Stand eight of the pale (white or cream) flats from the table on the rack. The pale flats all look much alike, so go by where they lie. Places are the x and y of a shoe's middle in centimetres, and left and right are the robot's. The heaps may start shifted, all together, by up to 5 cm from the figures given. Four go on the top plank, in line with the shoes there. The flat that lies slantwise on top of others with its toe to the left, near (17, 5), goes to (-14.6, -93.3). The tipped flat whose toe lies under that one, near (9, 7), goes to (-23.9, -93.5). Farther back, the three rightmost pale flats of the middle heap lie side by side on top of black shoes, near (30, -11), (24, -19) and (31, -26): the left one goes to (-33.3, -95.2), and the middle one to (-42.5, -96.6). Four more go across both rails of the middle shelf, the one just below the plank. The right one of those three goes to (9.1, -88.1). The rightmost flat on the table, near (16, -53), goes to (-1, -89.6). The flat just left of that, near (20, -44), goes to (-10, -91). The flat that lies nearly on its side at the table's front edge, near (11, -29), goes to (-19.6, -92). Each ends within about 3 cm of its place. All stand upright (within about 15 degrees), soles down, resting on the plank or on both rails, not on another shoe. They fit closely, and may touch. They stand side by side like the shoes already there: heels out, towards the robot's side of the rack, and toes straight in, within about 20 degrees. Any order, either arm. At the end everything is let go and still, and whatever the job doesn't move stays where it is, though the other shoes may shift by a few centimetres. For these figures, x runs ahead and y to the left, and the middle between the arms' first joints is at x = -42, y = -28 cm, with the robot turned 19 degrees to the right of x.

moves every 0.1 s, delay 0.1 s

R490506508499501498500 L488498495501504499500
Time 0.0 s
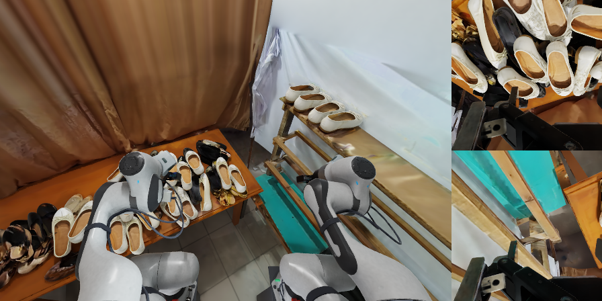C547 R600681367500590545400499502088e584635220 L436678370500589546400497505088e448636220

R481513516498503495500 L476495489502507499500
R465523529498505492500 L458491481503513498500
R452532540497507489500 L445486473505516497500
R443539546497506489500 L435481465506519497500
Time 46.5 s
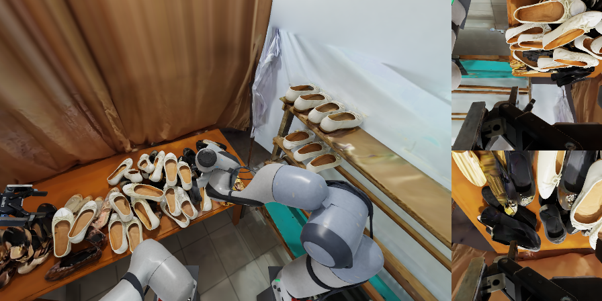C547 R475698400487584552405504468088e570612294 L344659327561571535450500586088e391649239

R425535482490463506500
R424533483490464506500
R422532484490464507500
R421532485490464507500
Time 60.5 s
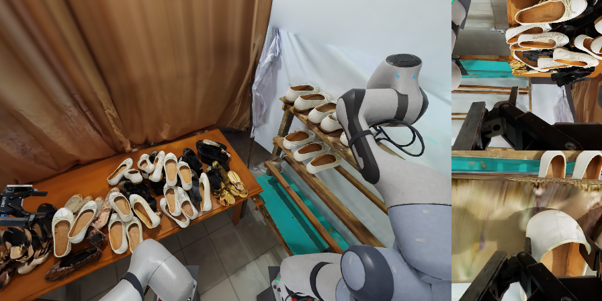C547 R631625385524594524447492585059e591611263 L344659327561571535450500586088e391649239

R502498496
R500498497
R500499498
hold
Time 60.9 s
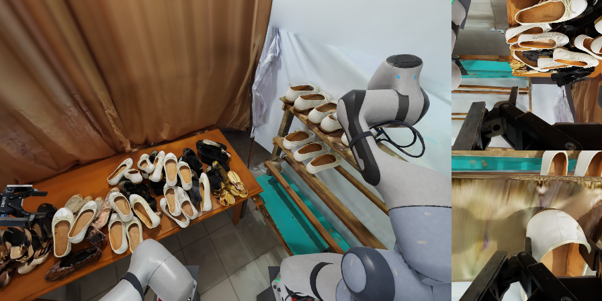C547 R632625384525594524448492585059e591611262 L344659327561571535450500586088e391649239

hold
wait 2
R499499500500500500517
R499498500500500500517
R500498500500500500517
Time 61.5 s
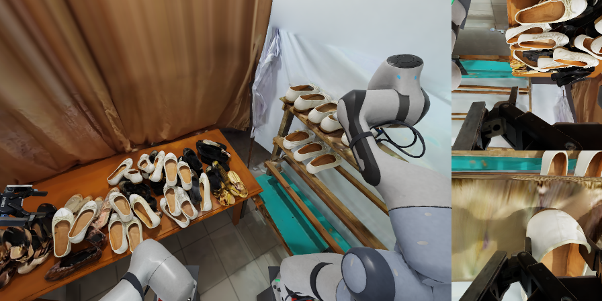C547 R632625384525594524448492585061e591611262 L344659327561571535450500586088e391649239

R500497500500500500512
R496485496
R491472492
R476459484
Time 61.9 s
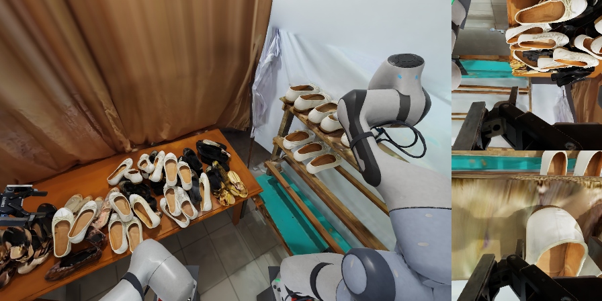C547 R631623383525594525448491585075e591611262 L344659327561571535450500586088e391649239

R462450477
R443453471
R430459467
R420474469499496501489
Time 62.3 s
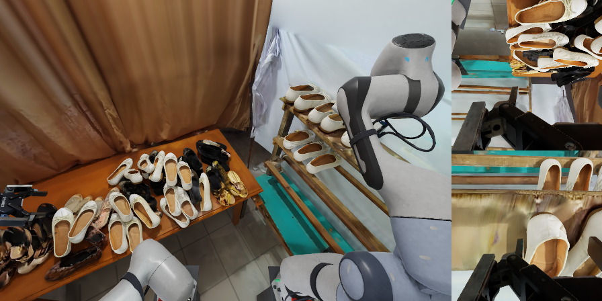C547 R620610376526593525449492585075e589611261 L344659327561571535450500586088e391649239

R415486472499493501489
R413506481499487501489
R412523488498482501500
R414542495498477500500
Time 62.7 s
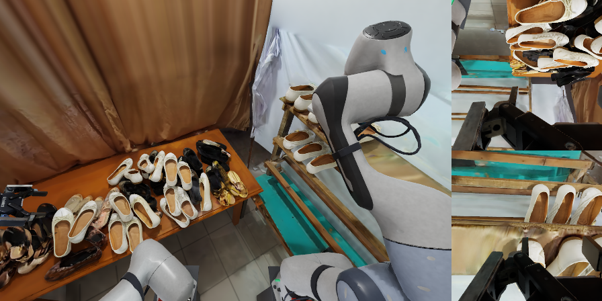C547 R595603367528592528442493581064e586613256 L344659327561571535450500586088e391649239

R417555500498474500500
R420562503499471500500
R421564503499470500500
R423563502499469499500
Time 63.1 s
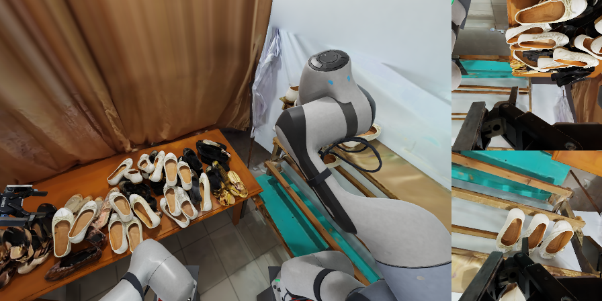C547 R569616367525591533424497565064e587615250 L344659327561571535450500586088e391649239

R423562502499468499500
R423560501499468499500
R423559501498468499500
R422558500498469500500
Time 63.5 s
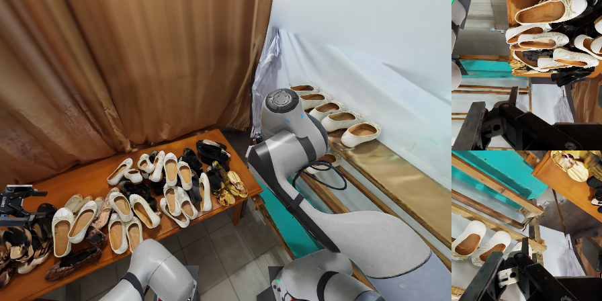C547 R546634369519590540409501541064e590616246 L344659327561571535450500586088e391649239

R422557500498470500500
R421556500497471500500
R419556501496472500500
R417556502495473501500
